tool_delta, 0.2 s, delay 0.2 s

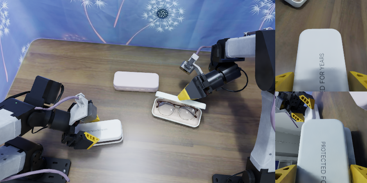R 139 639 355, -88 29 -36, 11 89 44, 64. L -126 653 250, 81 59 -2, 11 -19 -98, 64. Camera 709, 0 86 51, 100 0 0

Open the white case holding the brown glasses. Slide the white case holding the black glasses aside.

R500500500500500500493 L480494512521494511489
